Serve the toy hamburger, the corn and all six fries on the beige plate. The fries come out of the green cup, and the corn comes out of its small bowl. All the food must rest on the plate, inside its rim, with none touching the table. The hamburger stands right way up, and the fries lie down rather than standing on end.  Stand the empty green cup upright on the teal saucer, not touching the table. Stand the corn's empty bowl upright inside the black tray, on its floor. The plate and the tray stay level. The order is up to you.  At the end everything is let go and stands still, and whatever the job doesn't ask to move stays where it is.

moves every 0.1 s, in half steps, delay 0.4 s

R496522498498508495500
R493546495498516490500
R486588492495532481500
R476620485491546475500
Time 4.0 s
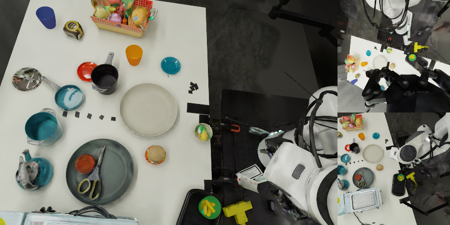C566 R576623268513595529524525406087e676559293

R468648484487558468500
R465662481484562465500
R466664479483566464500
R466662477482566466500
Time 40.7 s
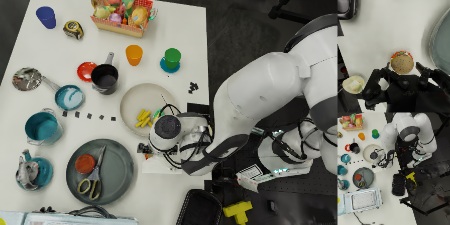C566 R522732298500600500400500503088e586573302

R500498500500500500460
R500498500500500500460
R502498501500500500460
R502498501501500498460
R503500499501500498460
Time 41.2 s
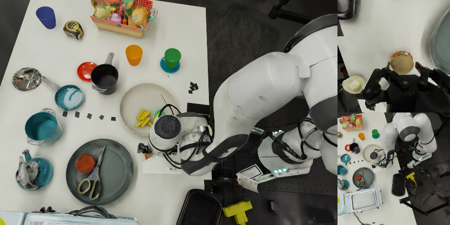C566 R522732298500600500400500503081e586573302

R503500499501500498460
hold
hold
hold
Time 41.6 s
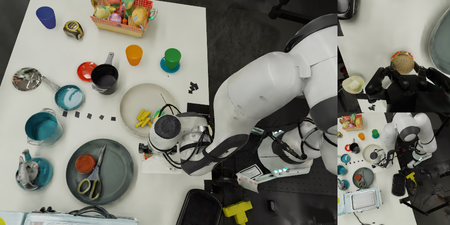C566 R522732298500600500400500503069e586573302

hold
hold
hold
hold
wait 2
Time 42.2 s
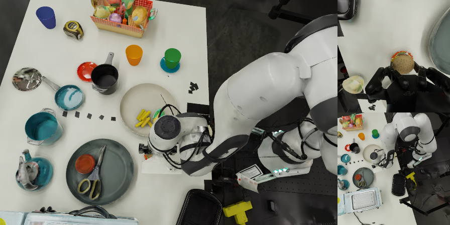C566 R522732298500600500400500503069e586573302

hold
R502474501
R502450501
R499406506
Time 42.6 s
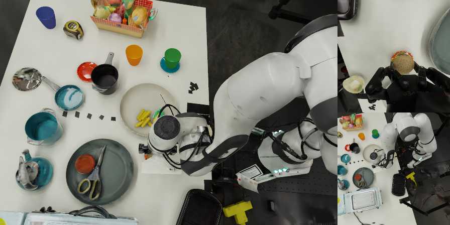C566 R522732298500600500400500503069e586573302

R498368510499502502490
R493376556497514503490
R494398600496526505490
R495440644494534504490
R492474666495538502490
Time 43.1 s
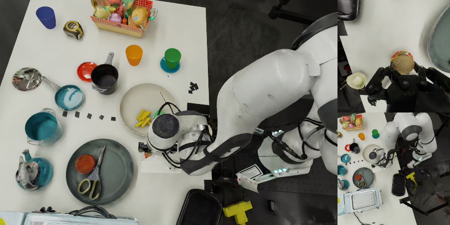C566 R522727299502600502400502503069e589570302

R486494675495538502490
R474500672495540502490
R465504668495540502490
R459508667495540502490
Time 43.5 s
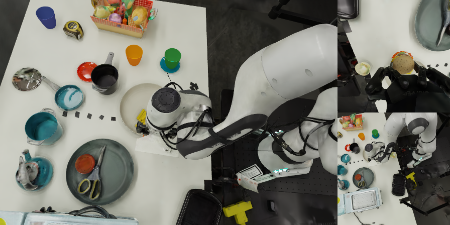C566 R520712314501600502402500518069e599564305

R461542638494532504490
R464574609494524504490
R470602561492514503490
R473616528494506504490
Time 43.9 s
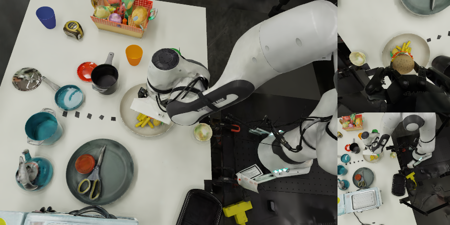C566 R519710342501600503408500540069e598566312

R472602510496500505490
R473582502497498507490
R473548502497498507490
R474524500497498507490
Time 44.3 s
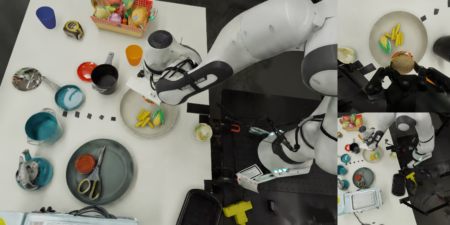C566 R517718359503600502415501553069e591572319

R475508498496498509490
R477502497496498509490
R480502496496498509490
R482502497497498507490
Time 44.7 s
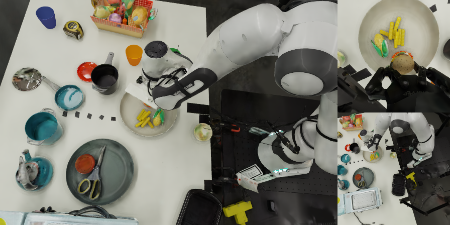C566 R517730360504600502415502553069e585580322

R486504496495498507490
R492504499
R496504500e496504498
R498502504e495502496
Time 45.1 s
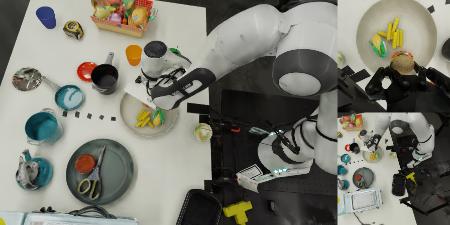C566 R515730360502600501415501553069e584581322

hold
hold
R503500503
hold
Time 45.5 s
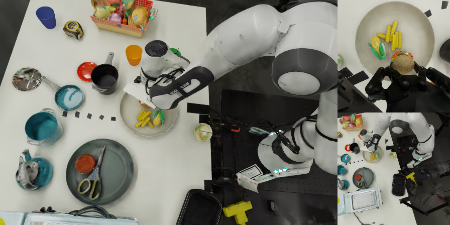C566 R514731359500600499415500552069e584581323

hold
hold
hold
hold
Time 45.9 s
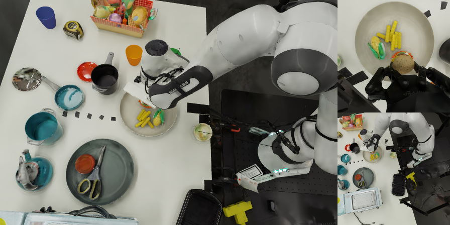C566 R514731359499600499415500552069e584581323

hold
hold
hold
hold
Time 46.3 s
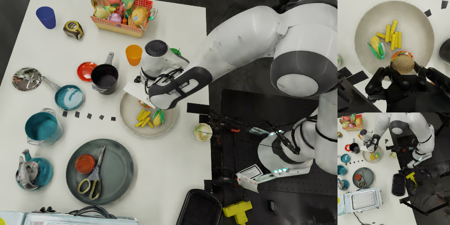C566 R514731359500600499415500552069e583581322

hold
R501498498501500498519
R501498498501500498519
R501498498501500498519
R501498498500500500513
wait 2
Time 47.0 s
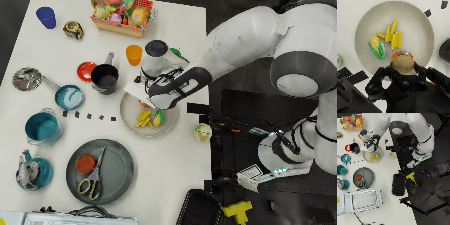C566 R514731360500600500415500552072e583581322

hold
hold
hold
hold
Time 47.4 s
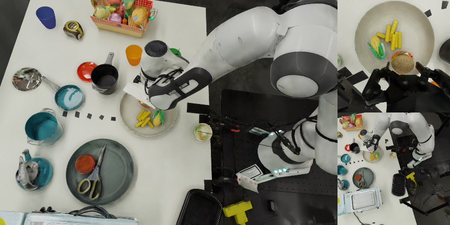C566 R514731359500600500415500552088e584581322

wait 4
R502476501
R502452501
R508410497
R515378491499500497500
R559386460496492489500
R600410430493484482500
R637446404491478476500
R654470390489474474500
R658482385489470474500
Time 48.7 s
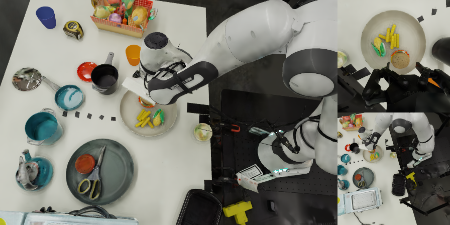C566 R513720359500600499415501552088e588576320

R658484385489470474500
R649488392491470476500
R638492400492472479500
R607510428495478487500
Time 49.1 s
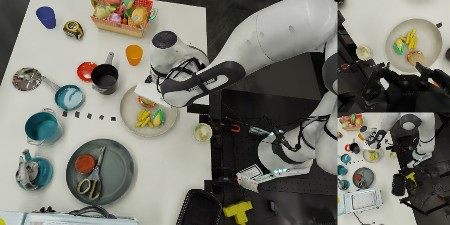C566 R530712347513599494412514545088e598566314

R576528454497484492500
R542526479499490497500
R516518494499492502500
R499510502501494503500
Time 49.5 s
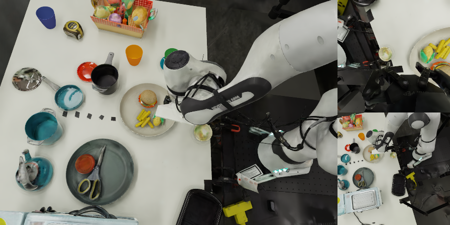C566 R551712331527596490410529533088e606560309

R494508504500494504500
R492506503500494504500
R492506503500494504500
R495506502
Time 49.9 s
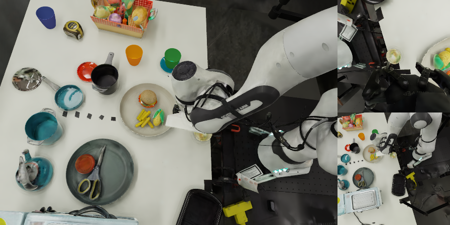C566 R560715326531595490410533529088e608559308

R497506501
R499504502
hold
hold
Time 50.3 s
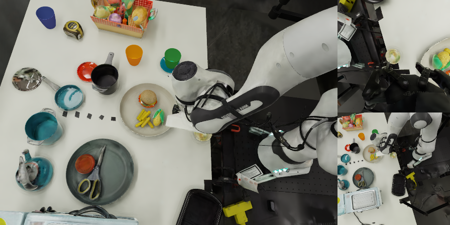C566 R559715326530595491409531528088e608559308

hold
hold
hold
R507524499500500500460
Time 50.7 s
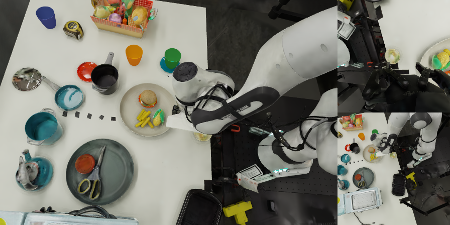C566 R559715326529595491409531527088e607559308

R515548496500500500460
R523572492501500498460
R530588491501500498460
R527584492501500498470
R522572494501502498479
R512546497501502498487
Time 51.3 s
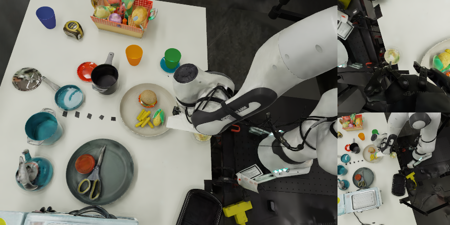C566 R560719326529595491409530527071e605561309

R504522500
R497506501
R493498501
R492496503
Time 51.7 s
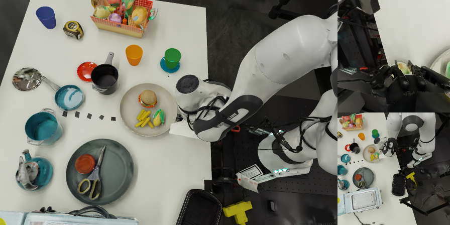C566 R564730325530595491409531526038e597566311

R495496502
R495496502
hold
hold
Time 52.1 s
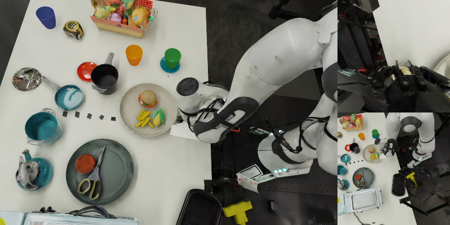C566 R565733324530595491409531526036e595567312

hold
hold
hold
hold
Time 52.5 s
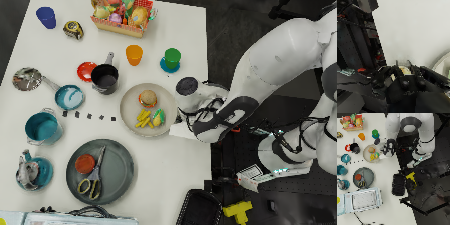C566 R564732325529595491409531526036e595567312

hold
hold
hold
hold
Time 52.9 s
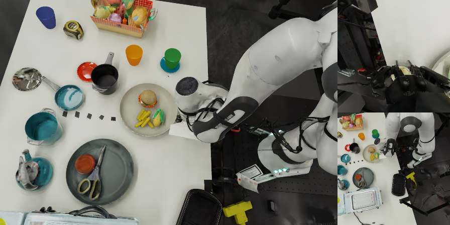C566 R564732325529595491409531527036e595567312

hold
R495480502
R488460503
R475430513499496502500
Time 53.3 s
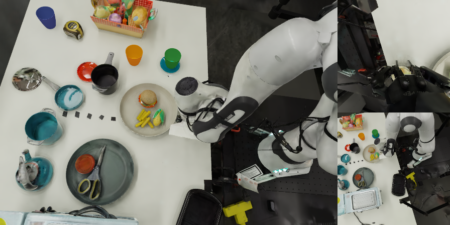C566 R564732325530595491409531527036e595567312

R465408520499492502500
R455412544499476502500
R450426566499462502500
R457454571497456501500
R465478568496458500500
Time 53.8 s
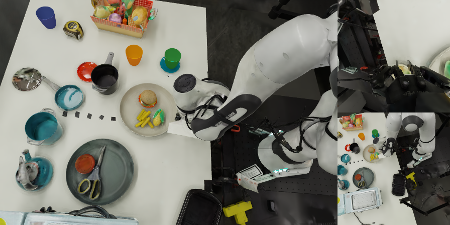C566 R562727326531595491409532527036e598565311

R478496545496470500500
R489506526496480500500
R495512511496488498500
R498514506496490498500
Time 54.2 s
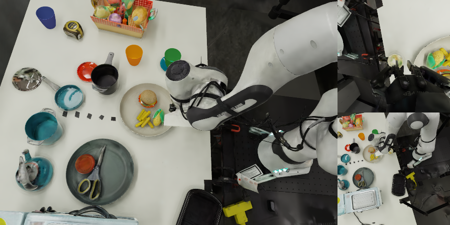C566 R554715334531595498406531514036e604561310

R498514504496492498500
R497514503496492500500
R497512503496494500500
R497510503
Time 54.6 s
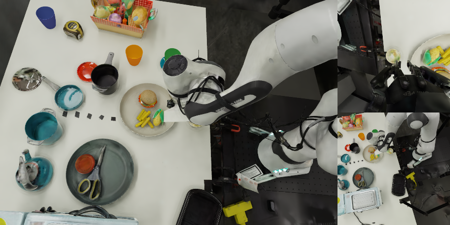C566 R553714338531595500405531506036e604561310

R497506501
R496504498
R497500497
R497500497
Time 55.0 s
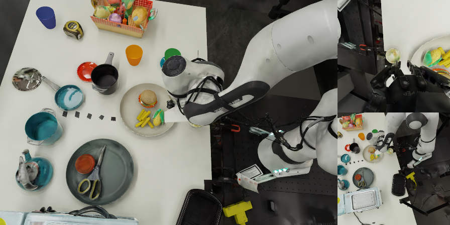C566 R553715338532595500405532503036e603562311

R497500497
hold
hold
hold
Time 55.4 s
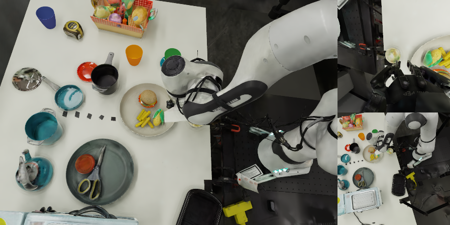C566 R553716339532595500405532502036e602562311

hold
hold
hold
hold
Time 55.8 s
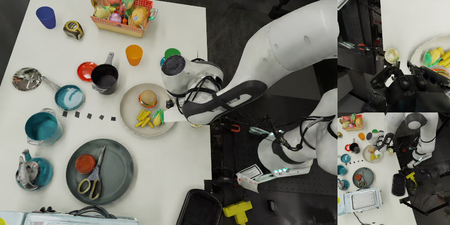C566 R552716338531595499405531502036e602562311

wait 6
R509520499
R518544499
R527570498
R530590500
R528586501
R522578505
R510550507
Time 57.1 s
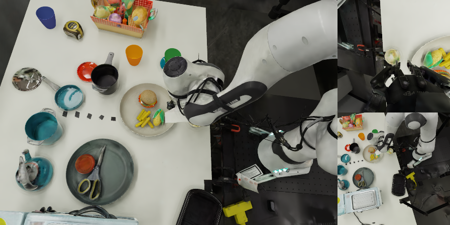C566 R553718338530595499405530502036e601563312

R503528508
R499512508
R496504509
R493502510
